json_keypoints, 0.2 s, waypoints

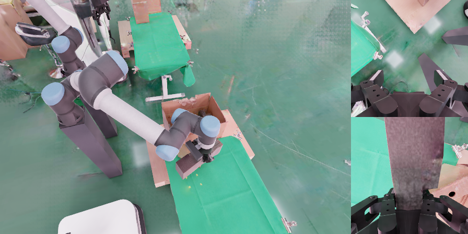R 665 -758 354, 0 0 -100, -28 96 0, 34. L 332 241 624, 3 -1 -100, -69 -73 -1, 85. Camera 430 -1066 1187, 18 57 -80, 96 -30 0
{"right": {"points": [665.3, -757.6, 474.5, 672.6, -783.9, 354.6, 657.8, -732.2, 354.4]}, "left": {"points": [327.8, 242.4, 743.8, 295.7, 203.0, 623.1, 367.9, 279.0, 624.7]}}

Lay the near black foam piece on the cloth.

{"right": {"points": [636.3, -826.1, 469.5, 636.8, -836.0, 349.5, 635.3, -815.7, 349.5]}, "left": {"points": [327.8, 242.4, 743.7, 295.6, 203.0, 623.0, 367.9, 279.1, 624.5]}}
